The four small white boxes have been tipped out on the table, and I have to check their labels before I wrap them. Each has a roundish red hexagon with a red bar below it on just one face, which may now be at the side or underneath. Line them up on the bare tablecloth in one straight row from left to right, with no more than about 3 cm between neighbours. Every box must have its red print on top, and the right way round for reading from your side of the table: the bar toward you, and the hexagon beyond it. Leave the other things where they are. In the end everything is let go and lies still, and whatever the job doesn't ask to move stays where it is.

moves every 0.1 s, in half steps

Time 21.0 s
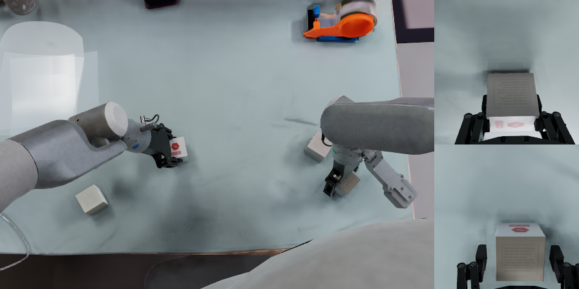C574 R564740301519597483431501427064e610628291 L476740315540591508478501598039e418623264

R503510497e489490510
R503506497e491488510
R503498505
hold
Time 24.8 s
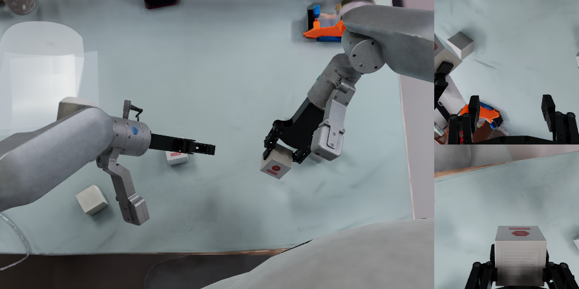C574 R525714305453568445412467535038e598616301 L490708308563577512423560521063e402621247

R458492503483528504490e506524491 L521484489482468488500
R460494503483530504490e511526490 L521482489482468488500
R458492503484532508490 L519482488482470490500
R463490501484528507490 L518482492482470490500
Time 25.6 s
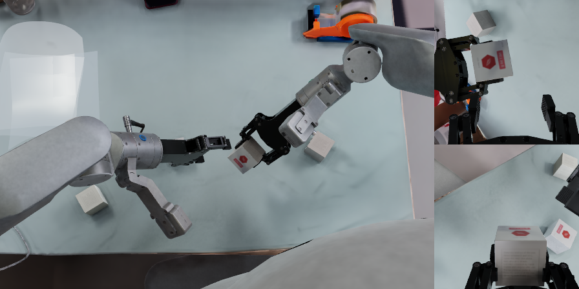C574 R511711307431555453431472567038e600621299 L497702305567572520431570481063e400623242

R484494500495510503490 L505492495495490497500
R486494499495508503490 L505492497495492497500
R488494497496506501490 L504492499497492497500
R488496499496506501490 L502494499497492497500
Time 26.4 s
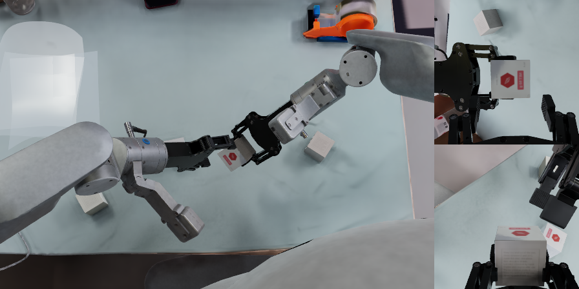C574 R507709307427552456438474574038e601622298 L499699304567571522435570471063e399624241

hold
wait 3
L512514503
L524524504
L529528499
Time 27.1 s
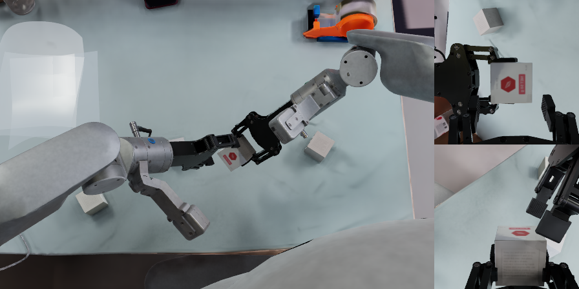C574 R507709307426552456438474574038e601622298 L502702305567571523435571471063e401625242

L517518496
L513516499
L514516503
L516516502
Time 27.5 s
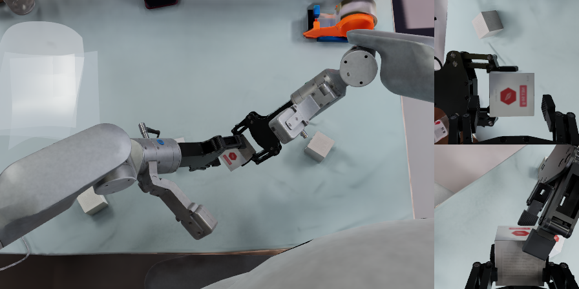C574 R507709307426552456438474574038e601622298 L504705306567571523435571471063e403627245

L512514501
L510514500
L510512500
L513512499
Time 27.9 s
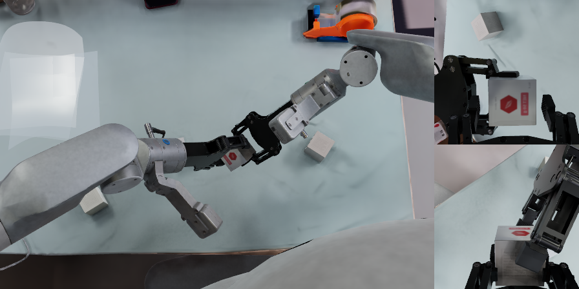C574 R507709307426552456438474574038e601622298 L506706306567571523435571471063e404628246

L510510500
L506508499
L502504499
L503504497
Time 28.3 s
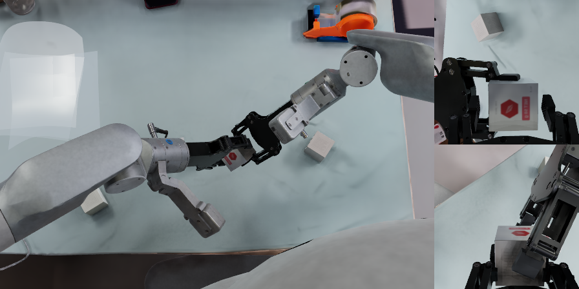C574 R507709307426552456438474574038e601622298 L507707306567571523435571471063e405629247

L501504496
L501502496
L502502499
hold
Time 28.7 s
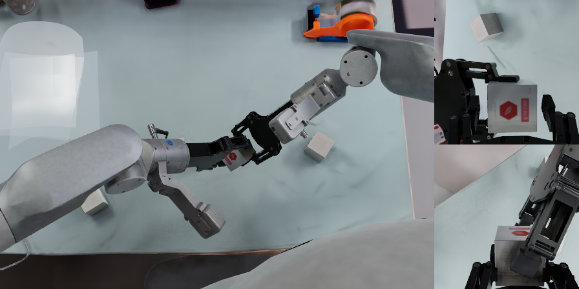C574 R507709307426552456438474574038e601622298 L507708306567571522435571471063e405629247

hold
hold
hold
L500500500500500500460
L500500500500500498460
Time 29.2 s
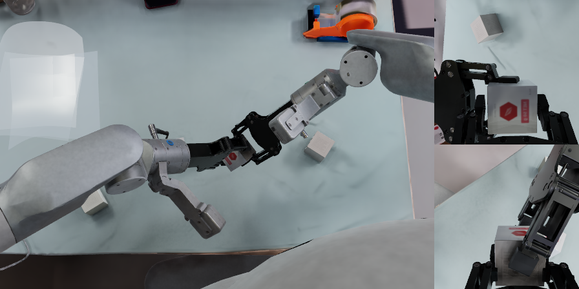C574 R507709307426552456438474574038e601622298 L507708306567571522435571471045e405629247

L500498500500500498460
L500498500500500500463
L500498500500500500463
L500498500500500500463
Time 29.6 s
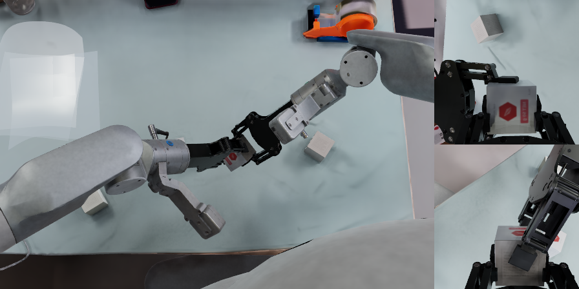C574 R507709307426552456438474574038e601622298 L507708306567570522436571471038e405629247

R500500500500500500517
R500500502500500500517
R500500502500500500515
hold
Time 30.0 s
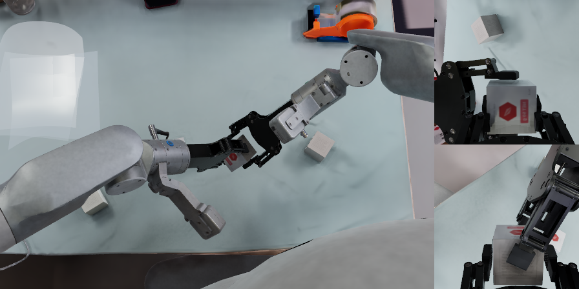C574 R507709307426552457438474574053e602621298 L507708306567570522436571471038e405629247

R520486511
R540474522
R555470536500508500500 L481508504494492501490
R562474535498516500500 L462516505487484501490
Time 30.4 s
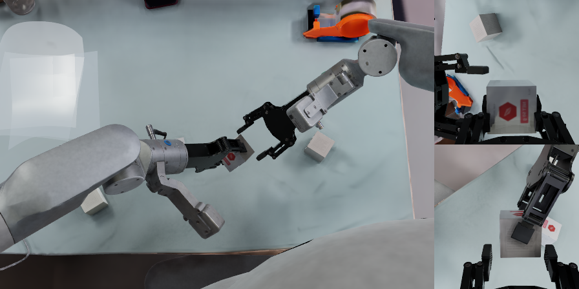C574 R514704311425551458440475576054e606619296 L505708306567571522437570467038e404629246

R542484522498512500500 L466514506492486500490
R534500512496518501500 L466516504487482501490
R537508509494528501500 L456518504479474501490
R548518507492534498500 L443522505475470500490
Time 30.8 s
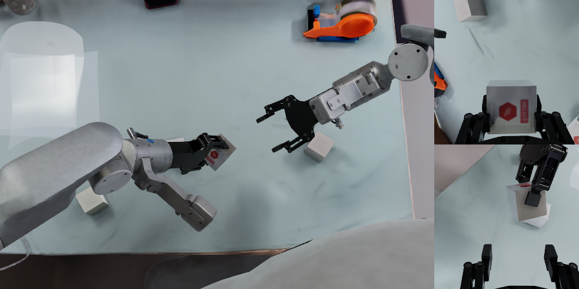C574 R522704315419549470454477586054e615618292 L497711307563574524443565449038e402629243

R543518502492532500500 L441522507475470500490
R539522499492532500500e547512458 L439522506477470503490
R542526497490534500500e545512457 L441520507477470503490
R540528497489534502500 L441520507477470501490
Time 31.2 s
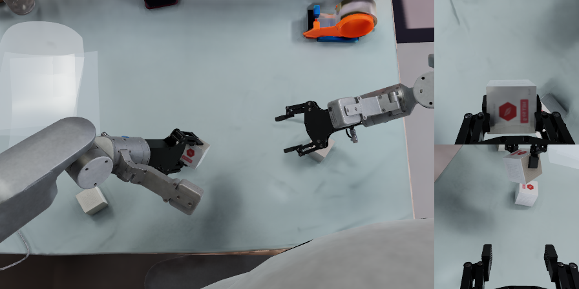C574 R530708316413548487476482595054e623619284 L485715309557579523456553428038e400628239

R540532497492534500500 L439522506477468501490e492510480
R542534496492532500500 L439522504475468502490e496512481
R543534492490532500500 L444522503475468500490
R543536494490534500500 L447522506475470500490
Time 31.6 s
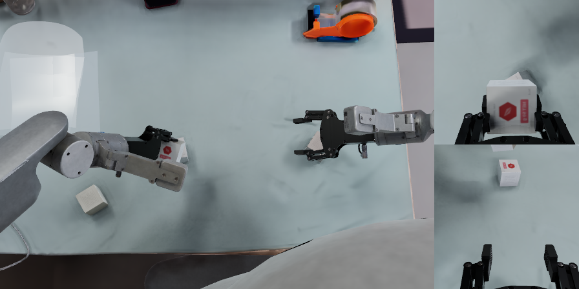C574 R537714316412547506500487599054e628620278 L474719310552583521474539411039e399629237

R543538492492532500500 L448524504475470502490
R543540492492532500500 L454524505477470503490
R541538491490532500500 L460524503477470501490
R541538491490532500500 L465526502475470500490
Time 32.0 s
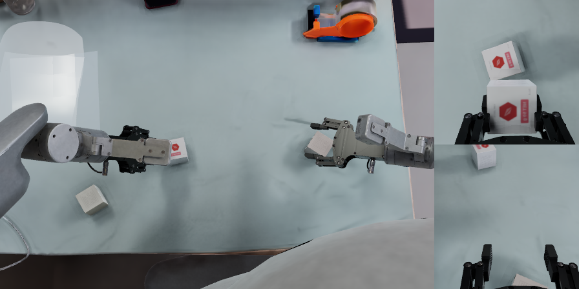C574 R545721317415547524523492597054e631621274 L464723311547587517495522403039e400630237

R541536491492532500500 L467528502475470500490
R539534491492530500500 L477528503477472501490
R535530492492528500500 L484526500479476501490
R527522492494520501500e508510481 L492520500485482501490
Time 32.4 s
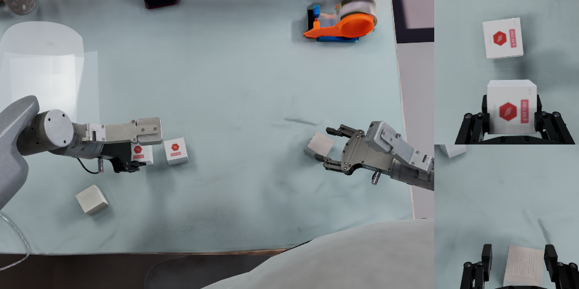C574 R552727316422548539543496590054e632623271 L459728311543589512514507401039e401632239

R520518492494514499500e508508483 L496520499492488500490
R519514496496512499500 L500522498494494501490
R517512498496510499500 L500522498494496501490
R515510499498508500500 L502518499496496499490
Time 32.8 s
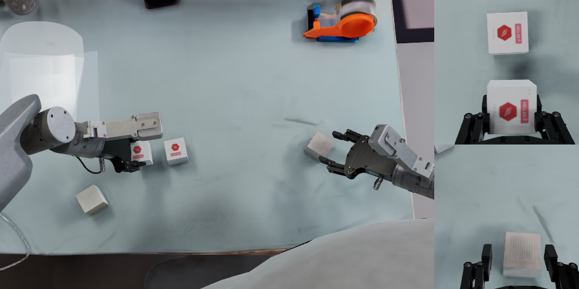C574 R556729316425549544550499587054e633624269 L458731312543590511519503402039e403633240

R515508499498508500500 L501518496496496499490e507516497
R515510499498508500500 L501516496
R515510499498508500500 L503516497496496501490
R513508499498506500500 L503514497
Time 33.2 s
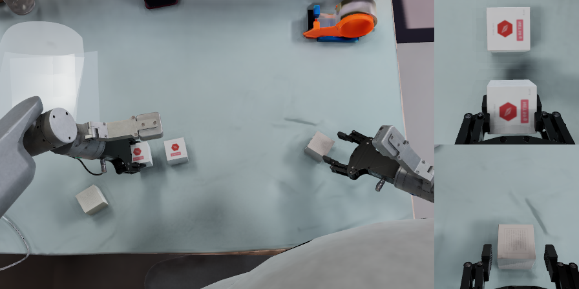C574 R558731316428550548555500584054e633625268 L458734311542590510521501402039e404635240

R505504497 L502508499
R502502499 L502506499
L502504499
L504502499
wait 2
